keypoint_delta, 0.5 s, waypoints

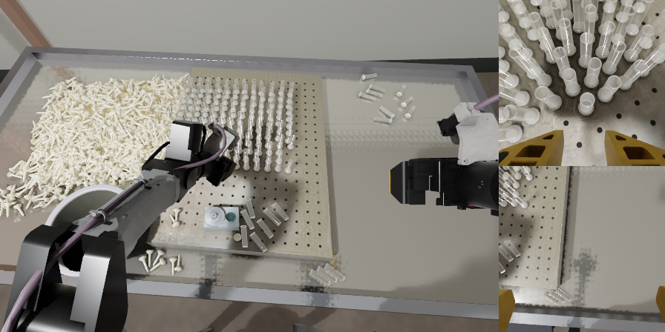R 289 382 181, -2 87 49, 100 1 2, 94. L -64 612 346, 43 73 53, 78 -1 -63, 27. Camera 701, 0 88 47, 100 0 0

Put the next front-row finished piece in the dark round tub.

R500500500496500500505500500 L520536522497499503505499498
